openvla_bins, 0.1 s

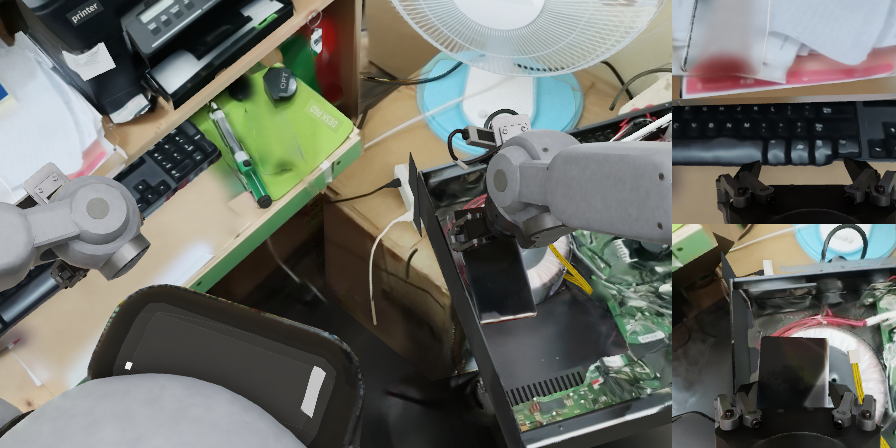R 203 23 1105, 2 23 97, 98 -19 3, 77. L -321 36 1138, -24 12 96, 70 -67 26, 90. Camera 1042, 0 -46 -89

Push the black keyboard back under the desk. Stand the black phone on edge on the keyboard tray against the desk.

128 129 128 128 129 127 184 120 122 131 130 125 129 255
